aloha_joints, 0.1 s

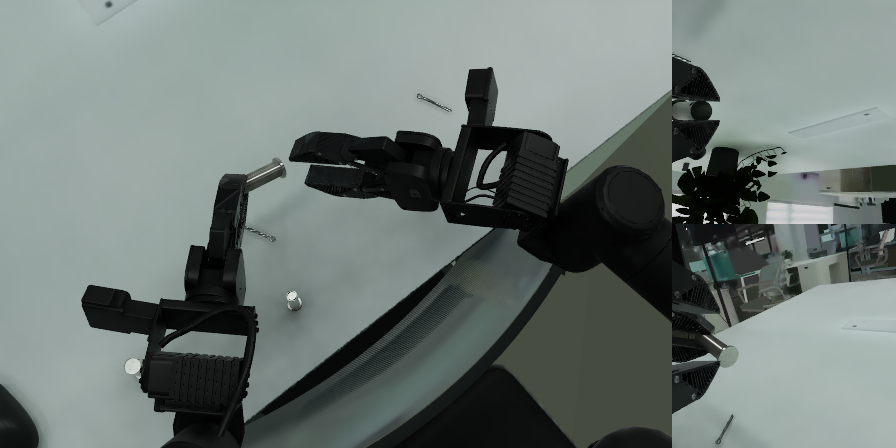R joints 11 -21 2 -113 -124 22 -33, 469 -111 162, 71 59 -39, -42 -9 -90, 45. L joints -1 2 -12 -102 96 31 35, 504 -29 143, 68 -60 -42, 32 -28 91, 19. Camera 223 40 1002, 20 -15 -97, -61 -79 0
[-0.020, 0.029, -0.211, -1.775, 1.677, 0.543, 0.605, 0.18, 0.194, -0.368, 0.039, -1.978, -2.160, 0.383, -0.576, 0.42]

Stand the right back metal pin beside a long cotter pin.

[-0.011, 0.014, -0.207, -1.756, 1.728, 0.518, 0.595, 0.00, 0.212, -0.336, 0.037, -1.979, -2.160, 0.363, -0.554, 0.42]
